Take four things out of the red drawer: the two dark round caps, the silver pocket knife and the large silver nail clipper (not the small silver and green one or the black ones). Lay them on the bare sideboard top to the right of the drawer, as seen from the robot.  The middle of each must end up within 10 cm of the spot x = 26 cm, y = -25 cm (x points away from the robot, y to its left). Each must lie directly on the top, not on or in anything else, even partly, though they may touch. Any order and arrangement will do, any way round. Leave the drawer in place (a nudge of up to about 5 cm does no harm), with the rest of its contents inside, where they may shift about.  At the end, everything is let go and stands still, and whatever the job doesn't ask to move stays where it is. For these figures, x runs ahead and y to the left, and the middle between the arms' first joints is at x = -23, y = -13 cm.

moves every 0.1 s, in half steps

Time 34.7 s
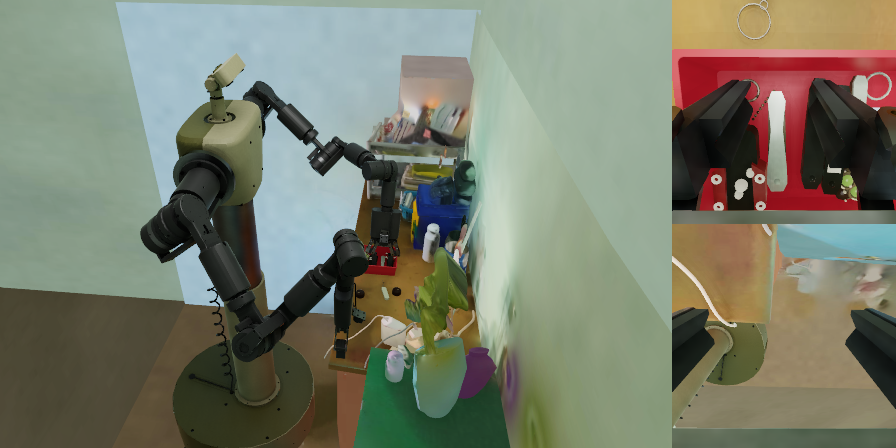C534 R503752478498600502489502401079e460715456 L538774585495597476401498513040e500696661

L488504503502500500507
L492504503
L496492500500500500506
L498480498500500500505
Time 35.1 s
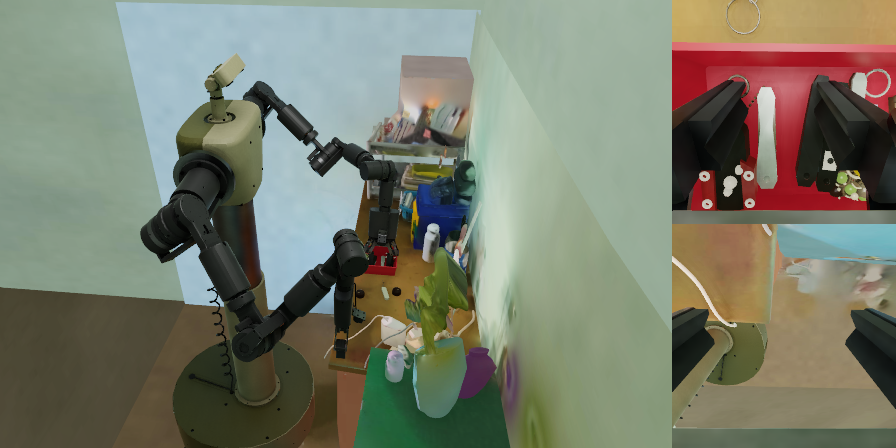C534 R503752478498600502489502401079e460715456 L536774586494597477401497512046e500697662

L506484497500500496505
L512490497499500492500
L506496497
hold
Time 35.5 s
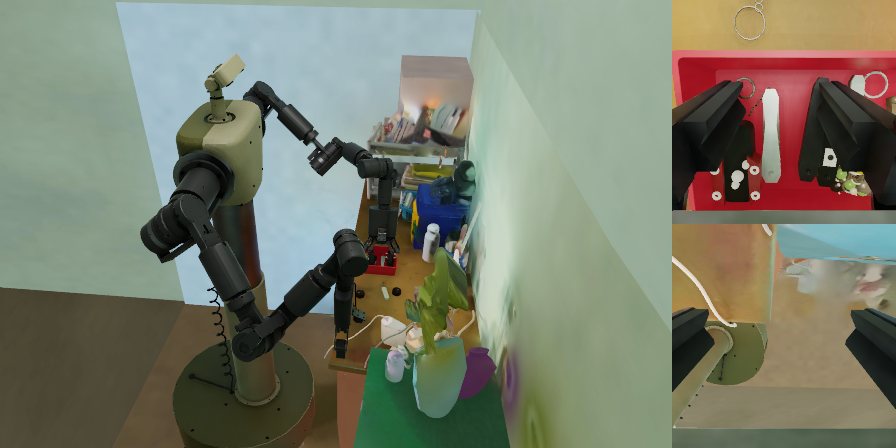C534 R503752478498600502489502401079e460715456 L537772586497597477401500513048e500698662

hold
hold
L511498505500500500475
L519496508500500500475
